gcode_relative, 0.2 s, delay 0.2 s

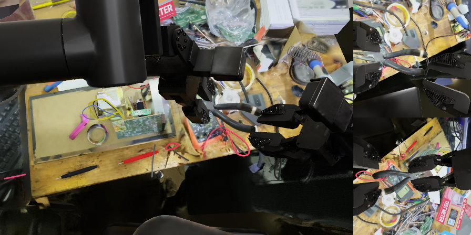R 333 -122 197, 28 57 -77, 89 -45 -1, 25. L 386 -20 166, -7 -42 -90, -99 17 0, 21. Camera 160 35 814, 29 1 -96, 4 -100 0

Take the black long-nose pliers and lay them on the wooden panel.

T1 G91 G1 X-7.6 Y-18.0 Z-9.6 A0.1 B0.3 C-11.1 S40.9
T2 G91 G1 X-18.7 Y27.9 Z15.1 A0.2 B0.1 C8.8 S0.0
